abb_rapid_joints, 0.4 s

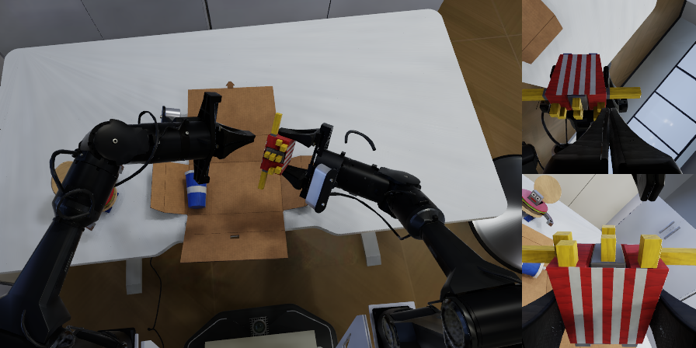R joints 6 85 -38 -69 -61 -1, 324 -72 202, 49 86 -12, 64 -27 71, 60. L joints -22 87 -84 -55 58 -57, 316 -9 281, 26 -82 -52, 66 -24 71, 0. Camera 31 -22 854, 36 -2 -93, -7 -100 -1
T_ROB_R: MoveAbsJ [5.8,84.7,-38.3,-69.3,-60.6,-1.2], vmax, fine, tool0;
T_ROB_R: g_MoveTo 59.8;
T_ROB_L: MoveAbsJ [-22.0,87.1,-84.1,-55.2,57.6,-57.3], vmax, fine, tool0;
T_ROB_L: g_MoveTo 0.0;

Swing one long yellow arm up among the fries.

T_ROB_R: MoveAbsJ [5.4,85.7,-39.1,-71.4,-62.6,-2.1], vmax, fine, tool0;
T_ROB_R: g_MoveTo 19.9;
T_ROB_L: MoveAbsJ [-20.0,99.9,-94.3,-62.9,60.8,-49.5], vmax, fine, tool0;
